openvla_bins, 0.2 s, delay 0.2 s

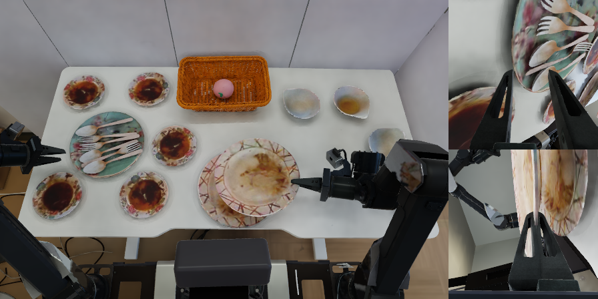R 194 88 808, -95 -9 29, 21 50 84, 2. L -478 18 865, 57 2 82, 65 -61 -44, 34. Camera 856, 0 -43 -90

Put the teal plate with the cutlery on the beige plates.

120 132 135 129 131 122 0 128 128 128 128 128 128 92
